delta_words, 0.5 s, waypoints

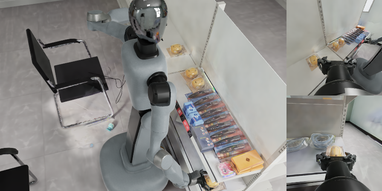R 466 1697 688, 80 58 19, 20 4 -98, 102. L 128 1220 1550, 66 67 -34, -46 1 -89, 102. Camera 1432, 0 76 65, 100 0 0

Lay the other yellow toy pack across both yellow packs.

R right 13 down 11 away 3 tipaway 0 open 1 L right 0
